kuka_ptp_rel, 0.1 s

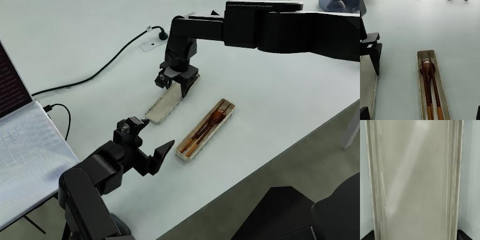R joints -69 -5 66 -8 7 73 8, 565 -56 15, -5 20 -98, 99 12 -3, 57. L joints 41 -44 -43 73 37 -75 5, 420 167 177, 0 -97 -25, -100 1 -4, 78. Camera 118 431 814, 37 -42 -83, -74 -67 1

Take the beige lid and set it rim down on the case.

R: PTP_REL {A1 0.02, A2 0.04, A3 -0.01, A4 -0.10, A5 -0.05, A6 0.00, A7 0.14}
R: GRIP(16.4)
L: GRIP(80.1)
